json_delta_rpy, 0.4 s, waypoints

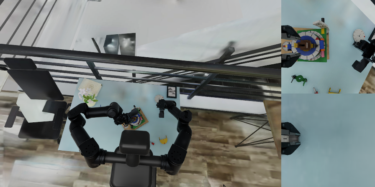R 508 -221 20, 26 1 -97, -5 100 0, 14. L 292 58 256, 22 -29 -93, -82 -57 -2, 31. Camera 72 -22 1427, 37 1 -93, 8 -100 2

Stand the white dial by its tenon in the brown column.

{"right": {"position": {"x": -1.1, "y": -1.4, "z": 14.1}, "rotation": {"roll": 0.0, "pitch": 0.0, "yaw": 0.2}, "grip": 0.00}, "left": {"position": {"x": 12.7, "y": -5.0, "z": 19.0}, "rotation": {"roll": -1.7, "pitch": 2.1, "yaw": 2.0}, "grip": 0.30}}
